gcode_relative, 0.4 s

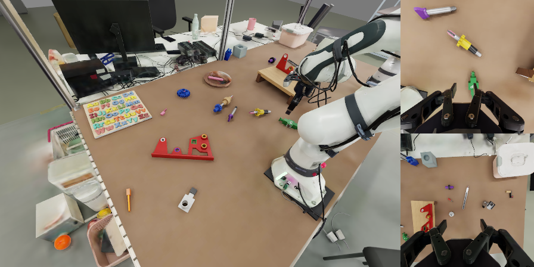R 557 -487 485, 0 -4 -100, -4 -100 4, 88. L 201 267 114, 1 1 -100, 25 -97 -1, 50. Camera 4 1086 669, 47 -45 -76, -62 -78 7

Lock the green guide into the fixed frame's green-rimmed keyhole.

T2 G91 G1 X-23.7 Y-17.5 Z-17.6 A0.2 B-0.1 C0.7 S50.0
